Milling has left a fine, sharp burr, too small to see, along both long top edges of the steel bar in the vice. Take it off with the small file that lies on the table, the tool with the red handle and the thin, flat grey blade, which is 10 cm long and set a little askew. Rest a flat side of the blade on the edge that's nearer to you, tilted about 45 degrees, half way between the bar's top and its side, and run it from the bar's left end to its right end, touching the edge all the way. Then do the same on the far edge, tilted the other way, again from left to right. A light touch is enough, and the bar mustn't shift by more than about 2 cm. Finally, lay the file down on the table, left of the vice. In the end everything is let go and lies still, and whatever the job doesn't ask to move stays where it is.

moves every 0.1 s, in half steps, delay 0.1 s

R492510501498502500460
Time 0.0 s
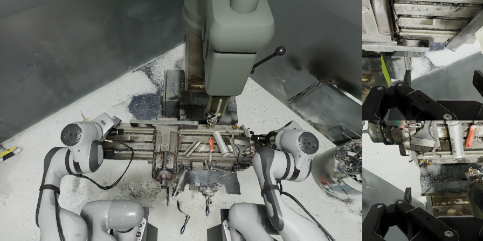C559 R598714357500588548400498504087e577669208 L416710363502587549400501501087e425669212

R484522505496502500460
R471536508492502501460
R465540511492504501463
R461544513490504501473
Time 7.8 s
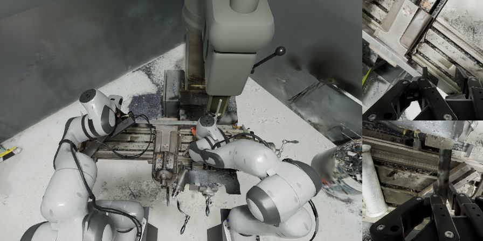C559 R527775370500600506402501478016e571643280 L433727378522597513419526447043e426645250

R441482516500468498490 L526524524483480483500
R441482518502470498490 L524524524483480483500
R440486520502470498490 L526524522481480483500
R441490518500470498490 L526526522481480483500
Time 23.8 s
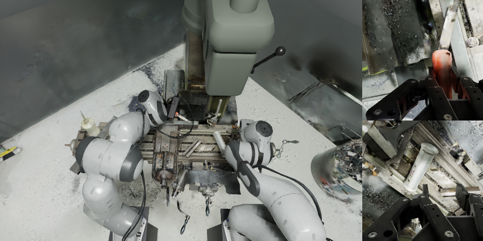C559 R570748362491597523425509434043e579650232 L486763423537589528473539412026e441650306

L436498497478480502490
L436498497480480502490
L436496495480480502490
L436496493480480502490
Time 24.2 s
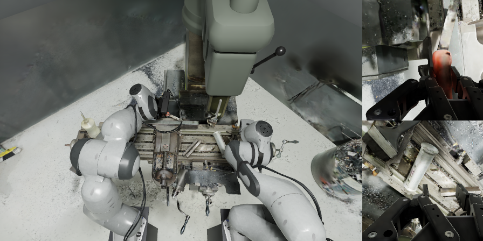C559 R570748362491597523425509434043e579650232 L471763422532593519487524404026e438650306

L436496493478480502490
L438498495478478502490
L436498499478480502490
L438500497478480502490
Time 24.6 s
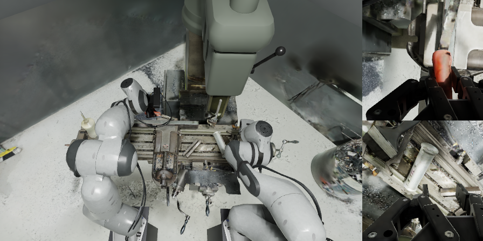C559 R570748362491597523425509434043e579650232 L457762421528596509503508400026e436650307

L436500495478478500490
L436498497478478500490
L438498497478480502490
L438498497476480502490
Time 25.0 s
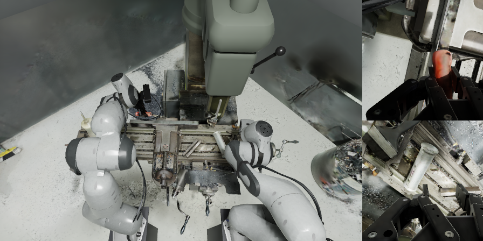C559 R570748362491597523425509434043e579650232 L443762420527596498520492402026e434652311

L440498498476478502490
L436500497478478502490
L438498497478478502490
L438498495476478500490
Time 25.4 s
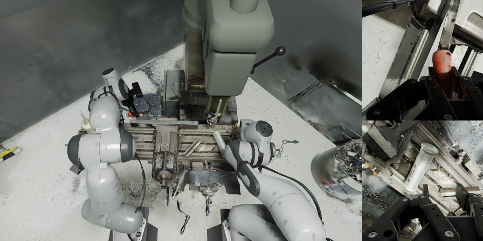C559 R570748362491597523425509434043e579650232 L429762419526595486537476410026e432656318

L436498499476478500490
L438500499476478500490
L442500500476478500490
L440500498476476500490
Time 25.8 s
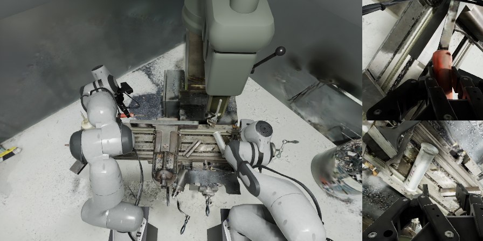C559 R570748362491597523425509434043e579650232 L415763417529592474553462424026e428662326

L440502500476476500490
L442502498476476500490
L468502502486488499490
L474504502490494499490
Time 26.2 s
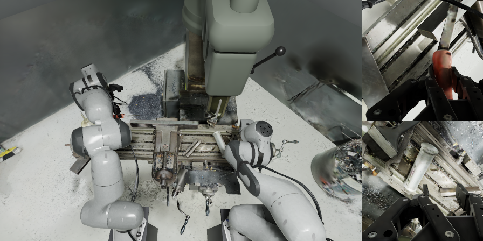C559 R570748362491597523425509434043e579650232 L402764416533587464565451442026e423670334

L474508498492492501490
L470510498492494499490
L480514497
L492512497
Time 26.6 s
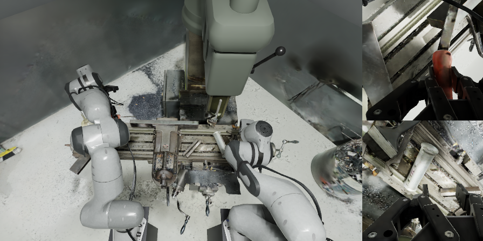C559 R570748362491597523425509434043e579650232 L396766416534585461568449448026e420675338

L492516495
L495514492
L499512490
L503508490
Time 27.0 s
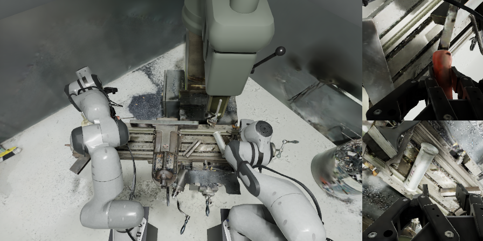C559 R570748362491597523425509434043e579650232 L395769414535585460568448448026e419676338

L503508490
L503508492
L501506492
L501504492
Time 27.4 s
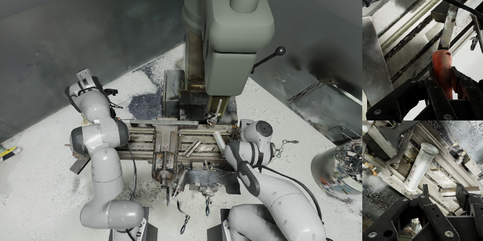C559 R570748362491597523425509434043e579650232 L395770413535585460568448448026e420675338

L502502494
L502502496
hold
hold
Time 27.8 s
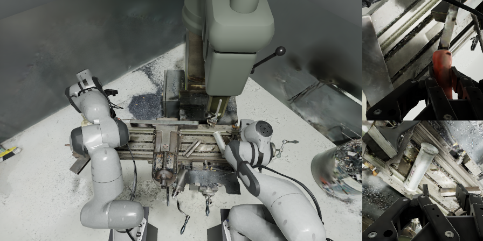C559 R570748362491597523425509434043e579650232 L395771412535585461568448448026e420674337

hold
L504500498
L506500498
L514500499500502502490
L520500499
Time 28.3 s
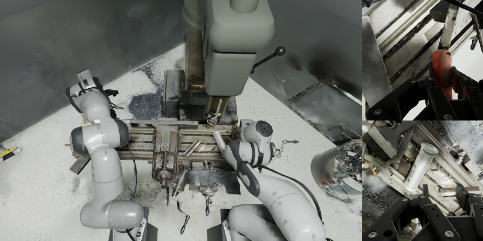C559 R570748362491597523425509434043e579650232 L396771412534585460568448448026e421674337

L532500498498502504490
L538500499
L550500500
L556500500
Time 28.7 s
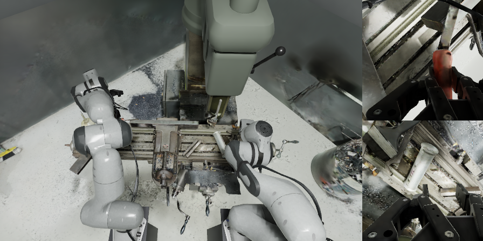C559 R570748362491597523425509434043e579650232 L403771412532585459568449447026e424672336

L562500499500500500490
L566500501498500502490
L568500501
L568498501
